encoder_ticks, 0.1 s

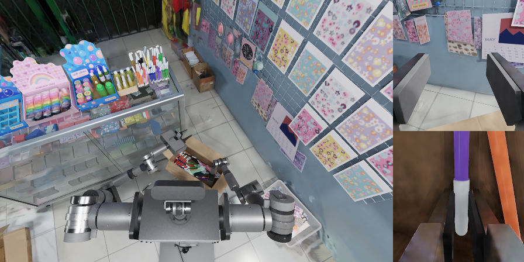R joints 126 -93 -118 -29 20 69 -57, 368 -186 -567, -11 4 -99, 95 -29 -11, 8. L joints -102 -84 152 -115 12 42 -25, 513 -6 -45, 63 -74 -25, -76 -65 0, 38. Camera -100 -39 1101, 48 -2 -88, 1 -100 2
3479,993,707,1719,2271,2829,1395,8,888,1096,3782,742,2186,2530,1765,38

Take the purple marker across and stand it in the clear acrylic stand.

3479,993,707,1718,2271,2829,1395,0,887,1095,3780,738,2185,2535,1763,38
